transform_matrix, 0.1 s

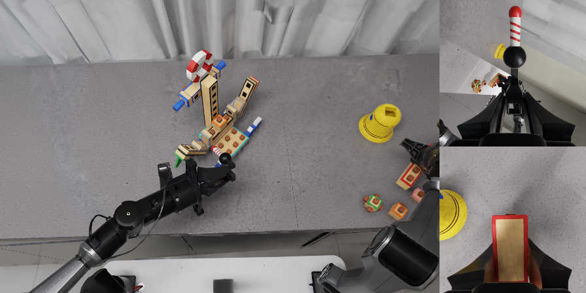R 311 -566 83, 34 -36 -87, -71 -71 1, 31. L 238 -12 211, 49 -84 -22, 47 4 88, 20. Camera -6 -8 888, 42 1 -91, -2 -100 -2
right matrix: 0.616 -0.709 0.344 0.311 -0.612 -0.705 -0.358 -0.566 0.497 0.011 -0.868 0.083; gripper: 0.031
left matrix: 0.733 0.474 0.488 0.238 0.534 0.044 -0.844 -0.012 -0.422 0.879 -0.221 0.211; gripper: 0.020

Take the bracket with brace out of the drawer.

right matrix: 0.618 -0.708 0.342 0.271 -0.619 -0.706 -0.345 -0.548 0.486 0.001 -0.874 0.099; gripper: 0.000
left matrix: 0.733 0.473 0.488 0.238 0.534 0.045 -0.845 -0.012 -0.421 0.880 -0.220 0.211; gripper: 0.000
